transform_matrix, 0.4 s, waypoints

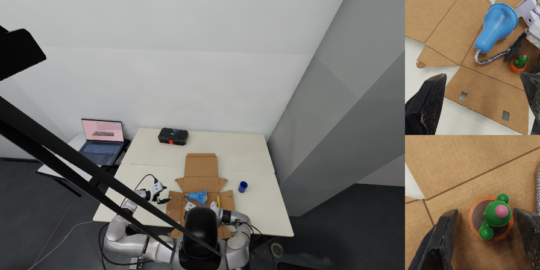R 221 83 21, 27 64 -72, 92 -39 0, 53. L 268 204 176, 37 -72 -58, -89 -45 0, 69. Camera -79 -15 1034, 69 4 -72, 5 -100 0
right matrix: 0.285 0.920 0.268 0.221 0.663 -0.391 0.638 0.083 0.692 -0.004 -0.722 0.021; gripper: 0.053
left matrix: 0.262 -0.892 0.368 0.268 -0.521 -0.452 -0.724 0.204 0.812 -0.003 -0.583 0.176; gripper: 0.069

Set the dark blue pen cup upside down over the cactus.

right matrix: 0.285 0.919 0.272 0.218 0.662 -0.394 0.638 0.059 0.694 -0.002 -0.720 0.083; gripper: 0.054
left matrix: 0.260 -0.892 0.369 0.268 -0.521 -0.451 -0.724 0.204 0.813 -0.004 -0.583 0.176; gripper: 0.070
